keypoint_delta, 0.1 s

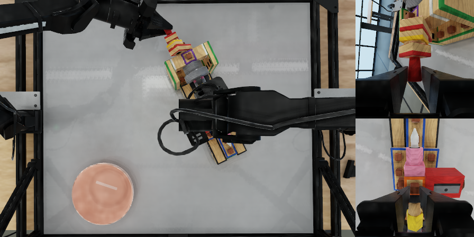R 102 574 4, 0 100 -2, -90 -1 -43, 13. L -32 578 232, 89 43 -13, -45 87 -21, 18. Camera 716, -1 100 1, 100 1 0

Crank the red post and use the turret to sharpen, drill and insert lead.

R500500500488500494512500506 L495510497507485502491515494
